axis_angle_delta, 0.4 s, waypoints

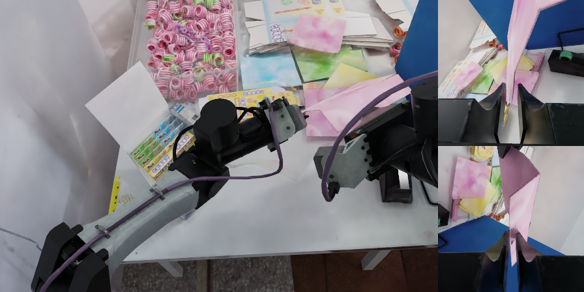R 356 -148 369, 70 46 -54, 45 29 84, 9. L 422 -48 293, 50 -86 -2, -77 -44 -47, 14. Camera -2 1 855, 52 16 -84, 9 -99 -13

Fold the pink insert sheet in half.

right position: 0.0 0.0 0.0; gripper: 0.0
left position: 0.2 -0.1 0.6; rotation: -0.19 -0.90 0.39 0.7; gripper: 1.4
